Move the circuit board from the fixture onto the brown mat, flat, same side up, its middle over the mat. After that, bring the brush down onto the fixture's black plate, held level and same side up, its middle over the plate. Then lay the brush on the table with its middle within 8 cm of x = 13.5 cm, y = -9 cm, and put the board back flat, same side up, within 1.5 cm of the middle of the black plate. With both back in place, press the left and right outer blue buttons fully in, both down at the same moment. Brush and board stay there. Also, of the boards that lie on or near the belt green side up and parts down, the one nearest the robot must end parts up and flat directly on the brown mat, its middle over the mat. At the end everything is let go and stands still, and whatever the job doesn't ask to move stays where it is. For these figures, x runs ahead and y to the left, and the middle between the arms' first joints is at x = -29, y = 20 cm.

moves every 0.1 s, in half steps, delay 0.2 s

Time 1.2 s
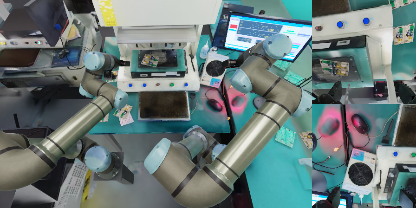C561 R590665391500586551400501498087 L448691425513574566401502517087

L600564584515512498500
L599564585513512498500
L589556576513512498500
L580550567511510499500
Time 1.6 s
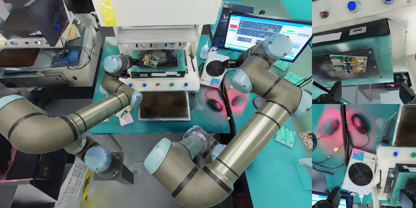C561 R590665391500586551400501498087 L469704443520566572404501526087

L555534545509508499500
L538524533504504499500
L517510514
L506504506
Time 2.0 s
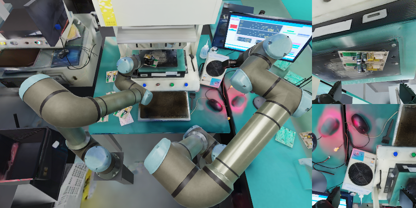C561 R590665391500586551400501498087 L479711452525562574405500531087

hold
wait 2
L503512509
L507524519
L513548538
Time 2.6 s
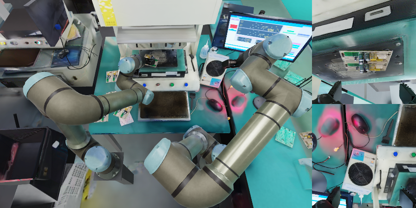C561 R590665391500586551400501498087 L481712453525562575405500532087

L516562549
L515562545
L511550533500498500500
L506536521500498500495
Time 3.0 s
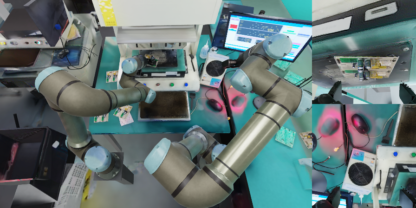C561 R590665391500586551400501498087 L483720460525562575405500532087

L503532516500498500495
L501516504500500500479
L499502496500500500484
L498494493500500500469
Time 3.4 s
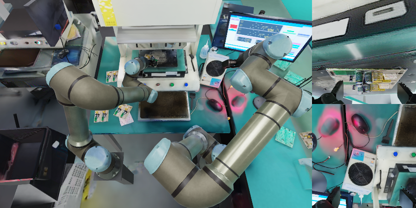C561 R590665391500586551400501498087 L484727463524562575405500531082

L498494493500500500484
L498496493500500500469
L498498493500500500480
L499488496500500500464
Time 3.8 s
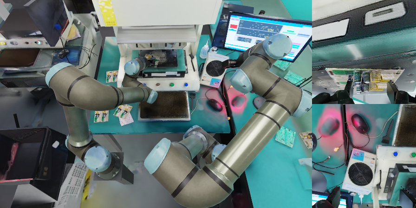C561 R590665391500586551400501498087 L484726463524561575405500531053

L499478497500500500464
L501480498500500500464
L501490498
hold
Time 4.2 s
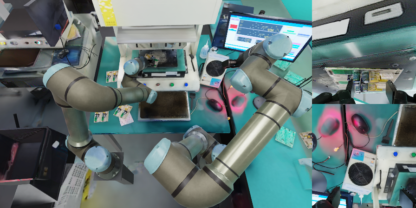C561 R590665391500586551400501498087 L483724462524562575405500531051

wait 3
R495514503 L502498486
R492528504 L503498471
R481566509502500501493 L504498432500496500490
R473592513504500499493 L505498403500492500490
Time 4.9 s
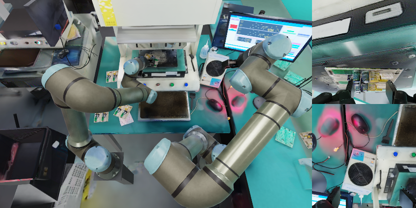C561 R590666391500586550400501498087 L484723460524561575405500531051

R461624517506500500487 L508500368500490500490
R458636520506502500493 L509502358500492500490
R455646522506502502487 L509522356500492500490
R456644520506502502493 L510538367500492500490
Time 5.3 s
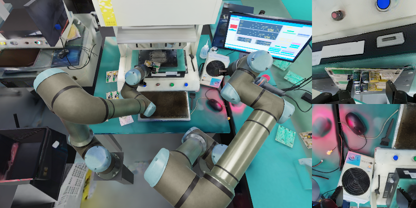C561 R585684394500585553400501498077 L485723441521562576404500526051

R456646520506500502487 L512572382500492500490
R456646520506500500493 L513590391500494500490
R455648522504500499487 L513610399500494500490
R456646520504502501493 L512614403
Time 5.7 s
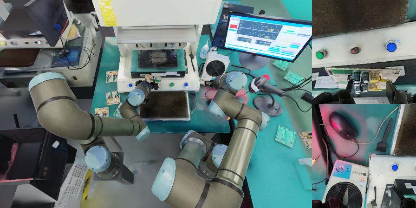C561 R577711398500583556400501499063 L487732417517561577402500521051

R454648519504502501487 L510602421500496500490
R456648520506500502493 L507586437500496500490
R459636518506500502489 L505560464
R464624516504500501495 L502544480
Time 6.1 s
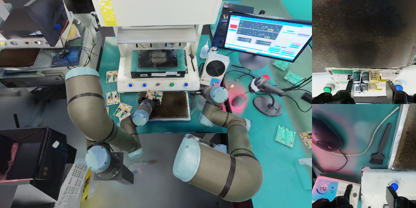C561 R568741402500580560400501500047 L489753399515561578402501518051

R474586511502502501494 L500530494
R482558505 L499528497
R493522502 L500518500
R496510501 L500508500
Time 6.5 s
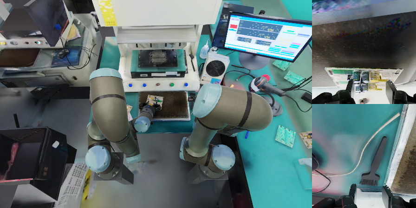C561 R563758405500579561400500500041 L489759397514561578402501518051

hold
hold
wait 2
L500502500499500502537
L500500500500500500537
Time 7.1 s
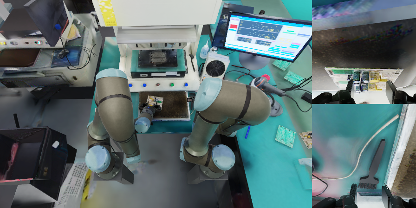C561 R562760405500579561400500501040 L489761397514561578402500518051

L500500500500500500537
L500498500500500500528
L498494499499500502516
L501484498
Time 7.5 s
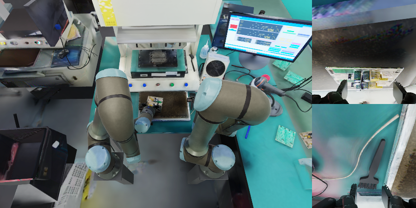C561 R562760405500579561400500501040 L489761397514561578402500518078

L501468496
L500458494
L497462495
L499472496
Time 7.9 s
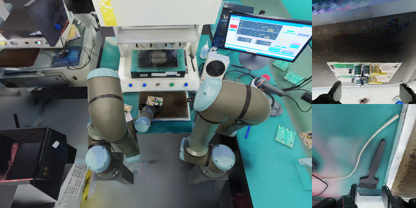C561 R562760405500579561400500501040 L489757396514562577402500518088

L499488497
L501494498
hold
hold
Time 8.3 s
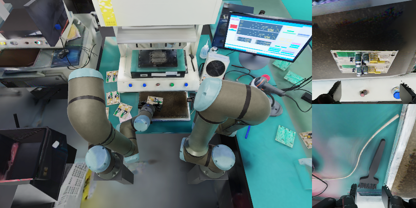C561 R562760405500579561400500501040 L489752396514562578402500518088

R501512498
R501524498
R501538498
R501542498
R501540498
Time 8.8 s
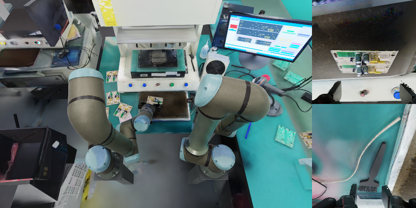C561 R562763405500579561400500501040 L489752396514562578402500518088

R501536498
R500520500
R500508500
hold
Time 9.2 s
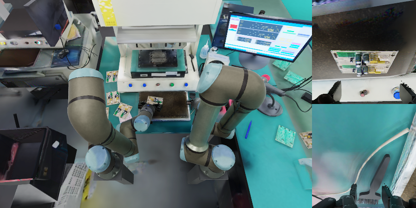C561 R562769405500579561400500501040 L489752396514562578402500518088

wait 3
R497498501
R494500500
R490500499
R490500499
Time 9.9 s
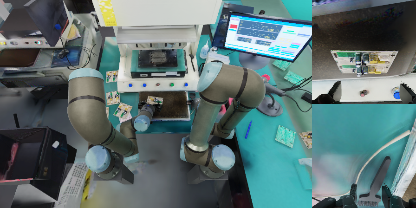C561 R562770405500579561400500501040 L489753396514562578402500518088

R489498501
R489498501
R494498500
hold
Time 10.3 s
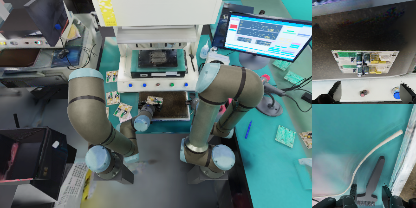C561 R560770405500579561400500501040 L489753396514562578402500518088

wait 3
R500502500
R503504499
R503504499
R503506499
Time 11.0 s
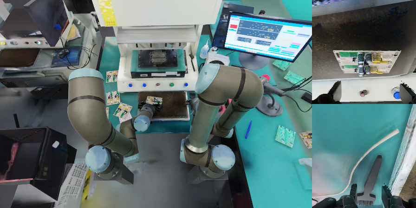C561 R560769405500579561400500501040 L489753396514562578402500518088

R503506499
R503506499
R502504501
R500504500
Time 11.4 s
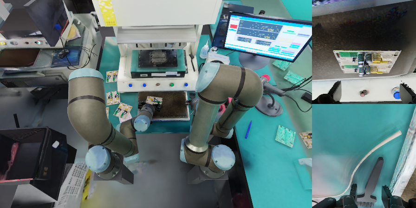C561 R560770405500579561400500501040 L489753396514562578402500518088

R500504500
R500504500
R500504500
R500504500
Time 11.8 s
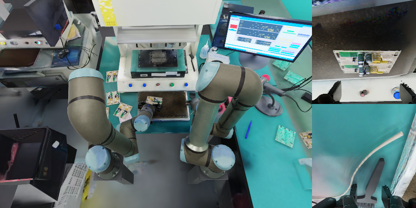C561 R560771405500579561400500501040 L489753396514562578402500518088

R500504500
R500504500
hold
R500504500
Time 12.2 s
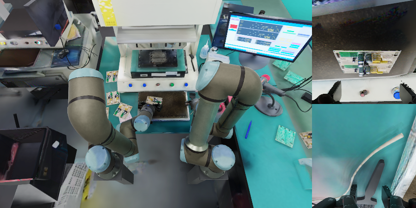C561 R560771405500579561400500501040 L489753396514562578402500518088

hold
R500504500
R502502501
R502504501
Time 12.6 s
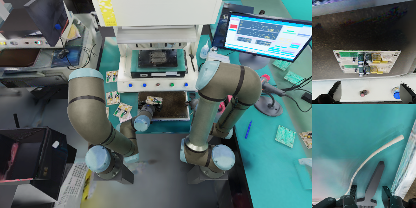C561 R560772405500579561400500501040 L489753396514562578402500518088

hold
R500504500
R500500500
hold
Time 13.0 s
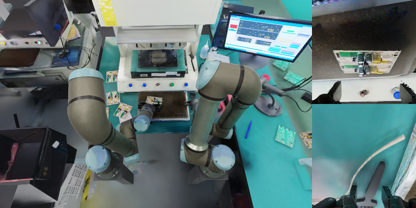C561 R560772405500579561400500501040 L489753396514562578402500518088

R500498500
hold
hold
hold
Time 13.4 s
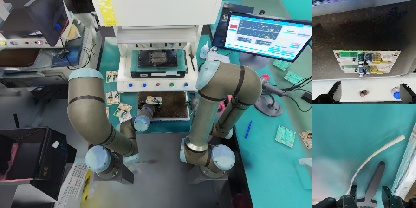C561 R560772405500579561400500501040 L489753396514562578402500518088

hold
R501500498502500501485
R501498498503500499485
R501500498500500500472
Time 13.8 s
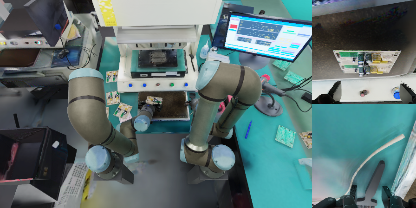C561 R560772405500579561400500501039 L489753396514562578402500518088

R501500498500500500484
R501490498500500500474
R503480499501500498474
R504460499501500498474
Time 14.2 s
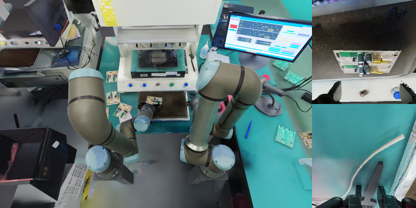C561 R560772405500579561400500501026 L489753396514562578402500518088

R506446500
R506450500
R504464499
R502484501
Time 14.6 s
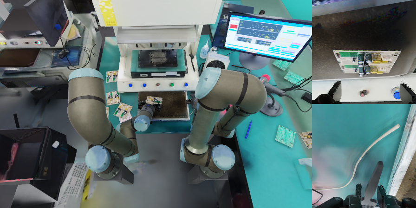C561 R561764404501579561400500501026 L489753396514562578402500518088

R501492503
hold
hold
hold
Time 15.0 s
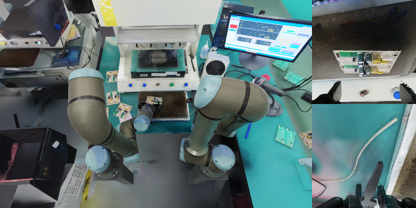C561 R561761404501579562400500501026 L489753396514562578402500518088

hold
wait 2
R494488498
R488478498500498500490
R468448501500496500490
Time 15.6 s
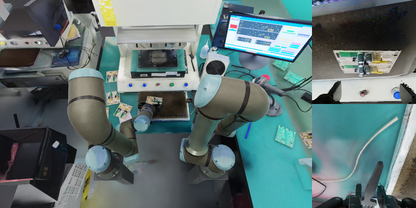C561 R561761405501579562400500501026 L489753396514562578402500518088

R455428503500492500490
R434404511502490501490
R423400518502490501490
R409406536502490501490
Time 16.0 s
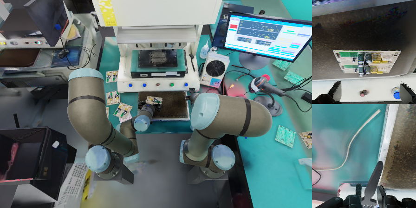C561 R555752405499579561400500497026 L489753396514562578402500518088

R403414547500490500490
R397428560500490500490
R396432566500492500490
R398446577500492500490
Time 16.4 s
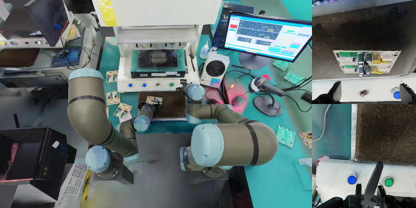C561 R536733413494578562401500490026 L489753396514562578402500518088

R403452583500492500490
R413466596500494500490
R420474603500494500490
R430490616
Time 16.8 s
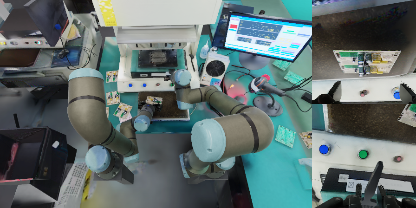C561 R518724428491578561401500485026 L489753396514562578402500518088

R436498623502496501490
R448504614
R456504599
R468510570
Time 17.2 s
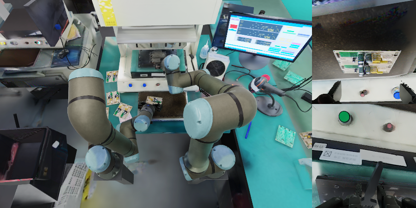C561 R508723448489578562401500483026 L489753396514562578402500518088

R479514548
R490520520
R495520511
R497514503
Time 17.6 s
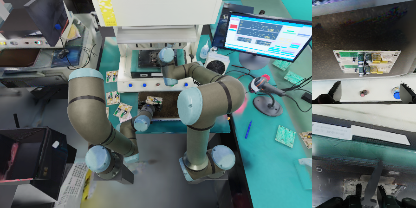C561 R502725460489578562402500483026 L489753396514562578402500518088

R498508499
hold
hold
hold
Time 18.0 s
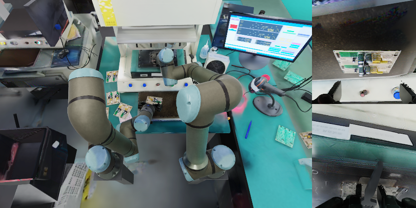C561 R502727461489578562402500483026 L489753396514562578402500518088

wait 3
R500502500
hold
R499504502
R499504502
R499504502
R500502500
R500504500
R500504500
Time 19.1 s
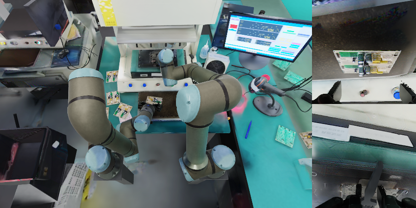C561 R502727461489578562402500483026 L489753396514562578402500518088

R500504500
R500504500
R500506500
R500506500
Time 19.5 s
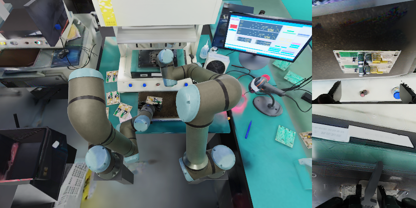C561 R502728461489578562402500483026 L489753396514562578402500518088

R500500500
hold
hold
R500498500
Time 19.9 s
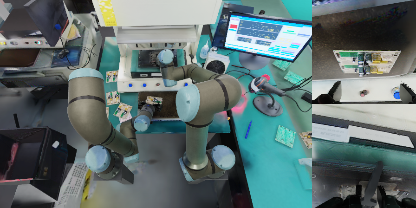C561 R502728461489578562402500483026 L489753396514562578402500518088

R499496502
R500494500
R500492500
R500494500
